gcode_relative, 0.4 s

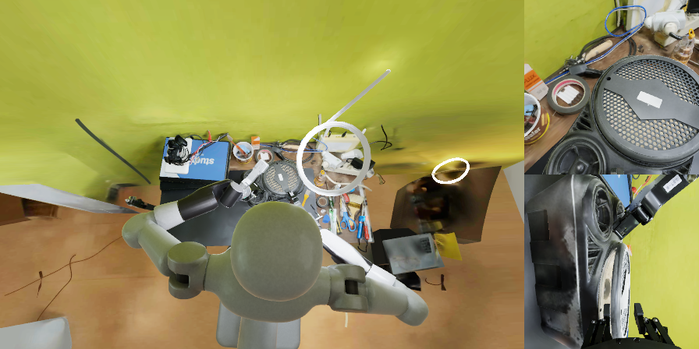R 361 -69 152, 77 55 -32, 30 13 94, 30. L 397 69 125, 47 -35 -81, -60 -80 0, 0. Camera -5 25 1317, 36 2 -93, 10 -99 1

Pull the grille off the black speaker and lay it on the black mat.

T1 G91 G1 X8.1 Y3.2 Z-0.5 A2.5 B-6.3 C-0.2 S30.0
T2 G91 G1 X0.0 Y0.0 Z0.0 A0.0 B0.0 C0.0 S0.1
